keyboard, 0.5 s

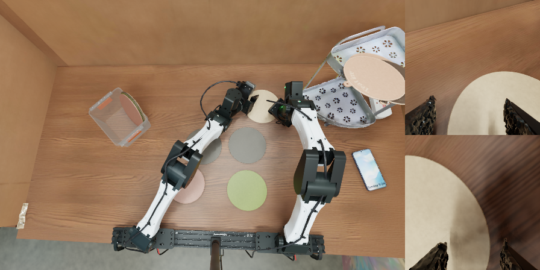R 261 919 347, -5 95 31, 72 25 -65, 42. L 154 901 435, 65 41 64, 74 -16 -65, 54. Camera 945, -6 96 27, 100 6 0

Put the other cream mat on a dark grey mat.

R> a1 f2 x1 L> f2 x1
